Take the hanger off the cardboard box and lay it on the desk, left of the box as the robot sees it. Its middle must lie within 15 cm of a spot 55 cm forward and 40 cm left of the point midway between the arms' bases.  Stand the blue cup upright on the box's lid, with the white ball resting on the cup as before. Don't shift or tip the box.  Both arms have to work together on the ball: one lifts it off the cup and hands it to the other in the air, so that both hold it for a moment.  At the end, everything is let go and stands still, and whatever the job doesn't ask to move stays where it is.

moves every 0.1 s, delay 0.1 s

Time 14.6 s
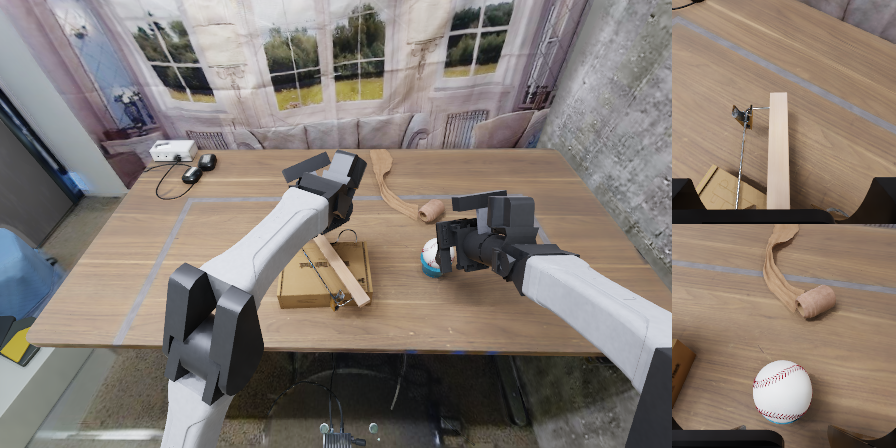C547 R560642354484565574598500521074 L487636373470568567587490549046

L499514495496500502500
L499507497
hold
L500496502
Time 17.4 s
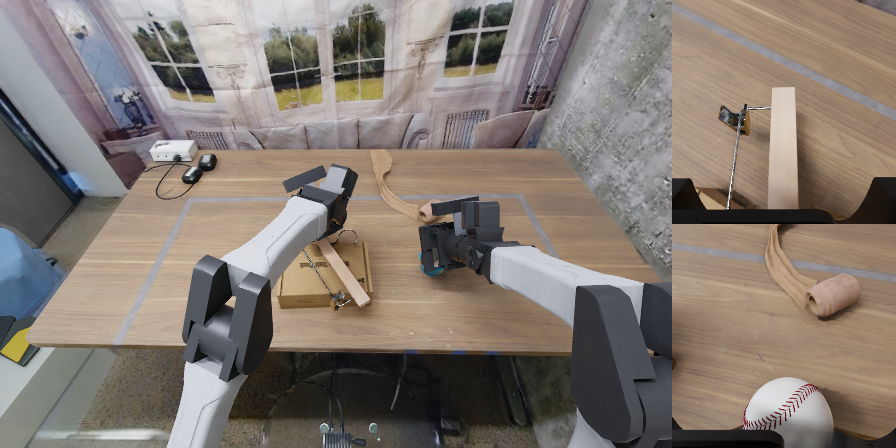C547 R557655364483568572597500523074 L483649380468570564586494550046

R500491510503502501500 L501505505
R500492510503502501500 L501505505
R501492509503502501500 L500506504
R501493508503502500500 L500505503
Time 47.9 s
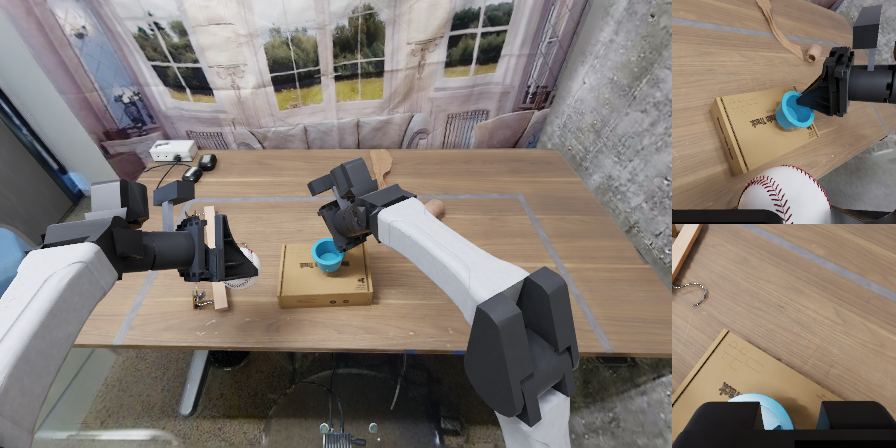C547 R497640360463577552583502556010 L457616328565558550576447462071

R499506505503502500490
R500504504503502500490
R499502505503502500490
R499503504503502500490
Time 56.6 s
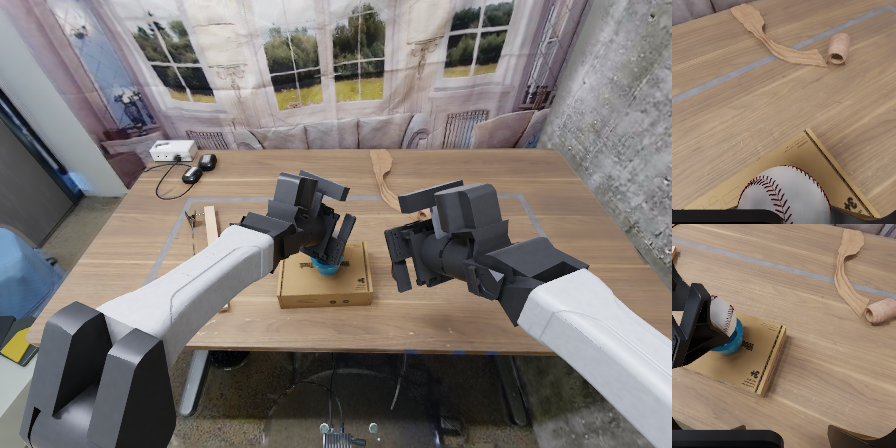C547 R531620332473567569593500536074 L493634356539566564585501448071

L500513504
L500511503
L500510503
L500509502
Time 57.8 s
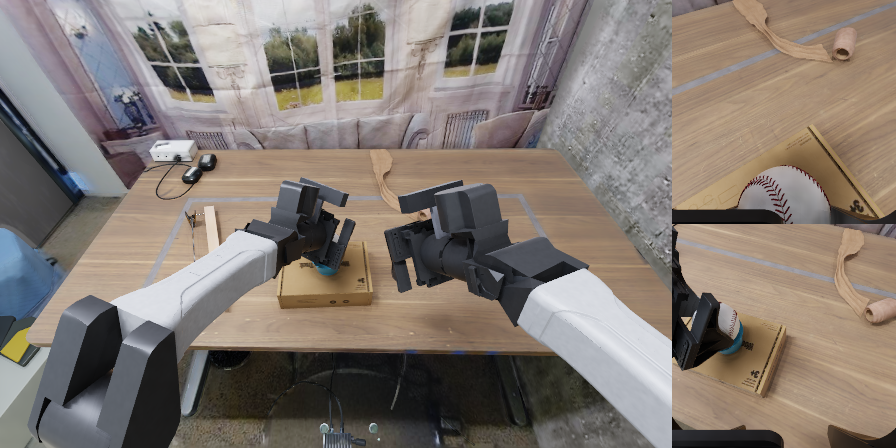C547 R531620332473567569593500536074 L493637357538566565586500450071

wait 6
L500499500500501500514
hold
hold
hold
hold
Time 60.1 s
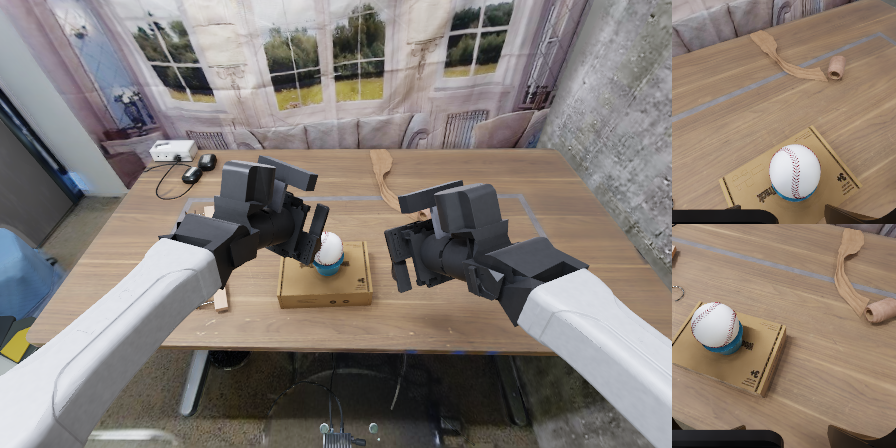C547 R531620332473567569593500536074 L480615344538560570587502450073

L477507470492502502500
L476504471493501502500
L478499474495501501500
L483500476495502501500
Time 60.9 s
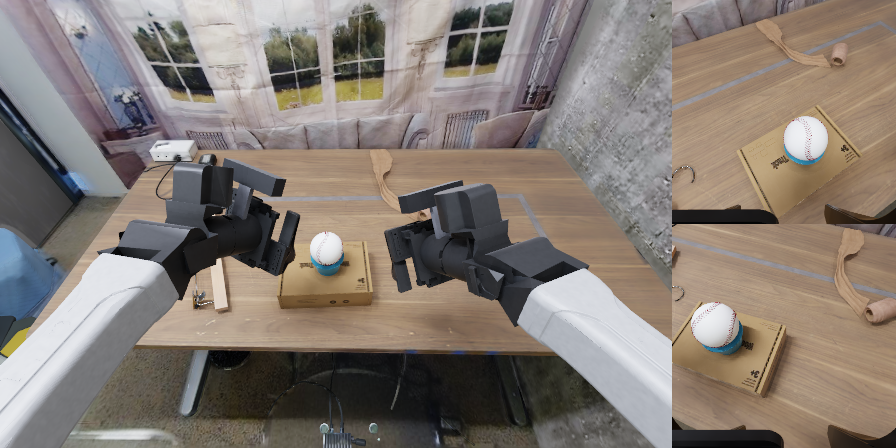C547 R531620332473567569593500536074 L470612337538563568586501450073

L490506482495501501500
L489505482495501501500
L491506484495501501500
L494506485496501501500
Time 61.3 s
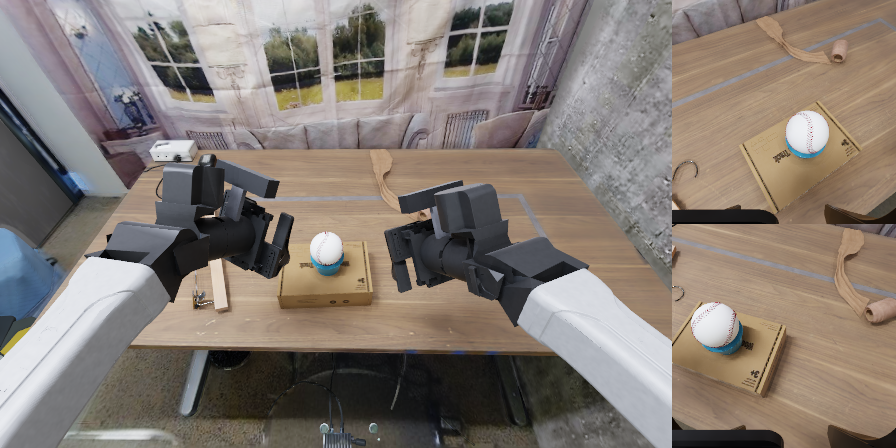C547 R531620332473567569593500536074 L468611336538564567586501449073

L496506487496501500500
L497505488497500500500
L497506488496500500500
L496506488496500500500
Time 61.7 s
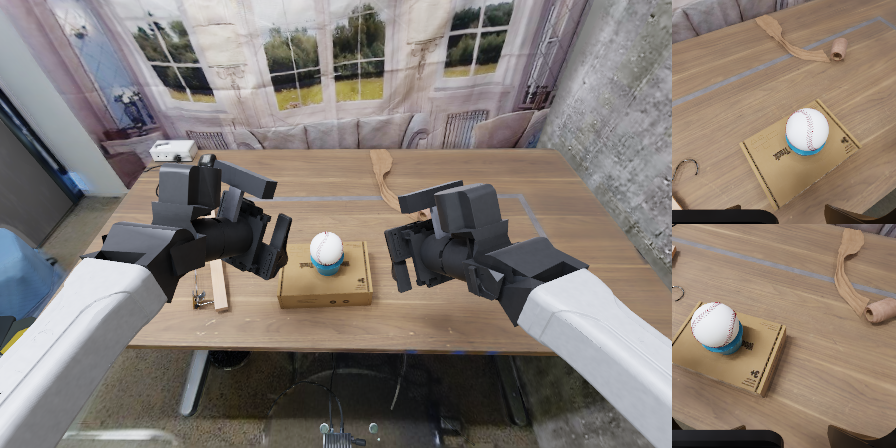C547 R531620332473567569593500536074 L468611335539564567586501449073

L497506490497500500500
L498505493
L499504496
hold
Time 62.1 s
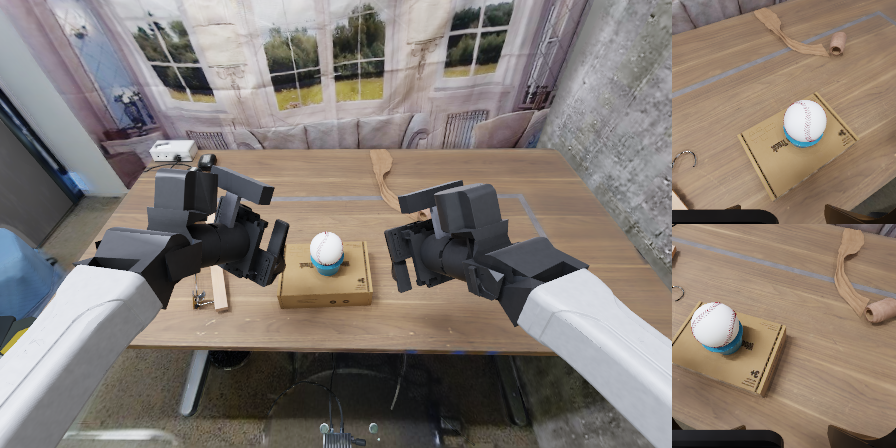C547 R531620332473567569593500536074 L467613332539566565586500449073

hold
hold
hold
hold
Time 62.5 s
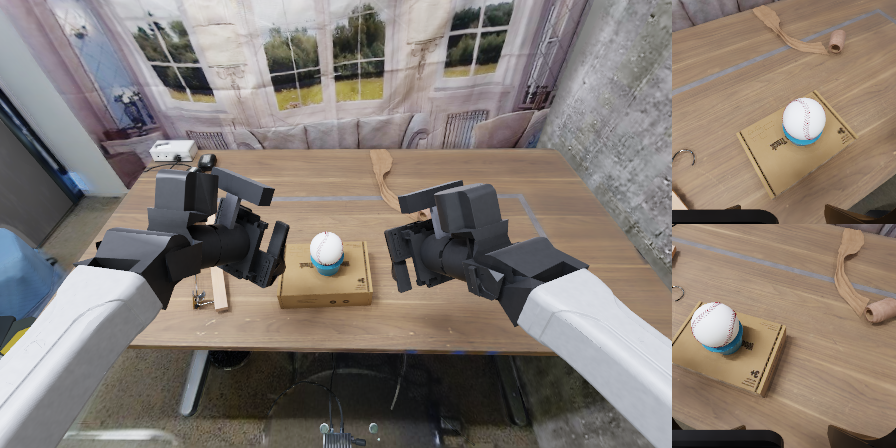C547 R531620332473567569593500536074 L467613332539566564586500449073

hold
hold
hold
hold
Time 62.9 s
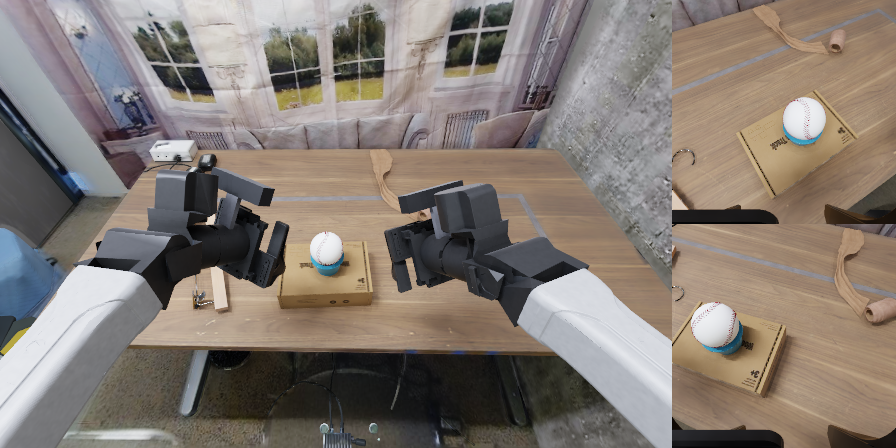C547 R531620332473567569593500536074 L467613332539566564586500449073

hold
hold
hold
hold
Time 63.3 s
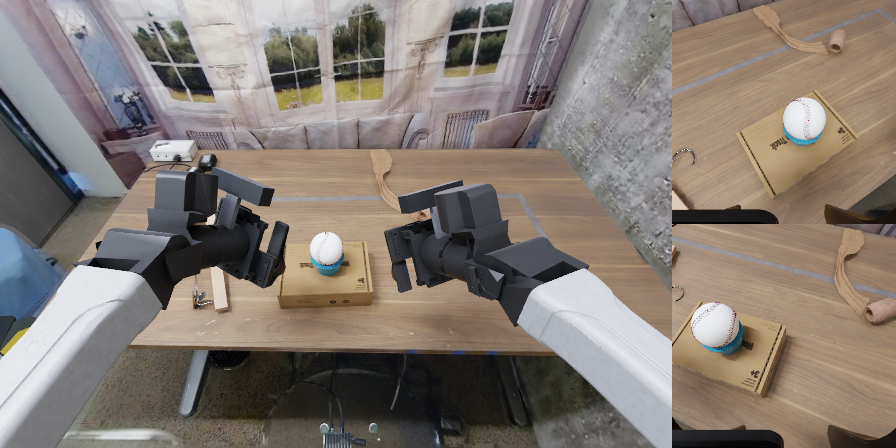C547 R531620332473567569593500536074 L467613332539566564586500449073

done
